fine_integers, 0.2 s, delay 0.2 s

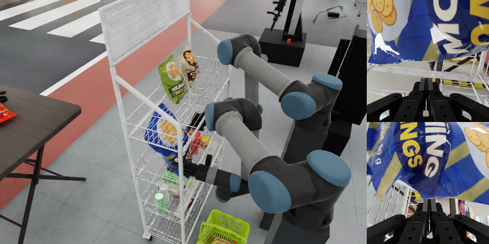R 575 -165 725, 58 79 -21, 26 6 96, 1. L 535 117 735, 99 8 8, 9 -8 -99, 1. Camera 186 848 1649, 30 -72 -63, -92 -38 0
57451,-16547,72528,8864,20561,17648,114,53517,11683,73485,-12444,10481,-12473,127

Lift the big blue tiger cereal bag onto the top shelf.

62282,-14786,72469,8713,20557,17740,1,57884,11482,73956,-12437,10475,-12515,0
